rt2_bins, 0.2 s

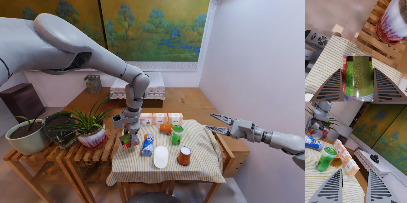R 449 -332 172, 68 71 -18, 66 -49 58, 74. L 388 155 83, 8 19 -98, 86 48 16, 85. Base. Camera -120 30 646, 86 -2 -51, -2 -100 1

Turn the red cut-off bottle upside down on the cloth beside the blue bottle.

0 128 128 128 128 128 128 96 128 129 129 129 123 129 82 128 128 128
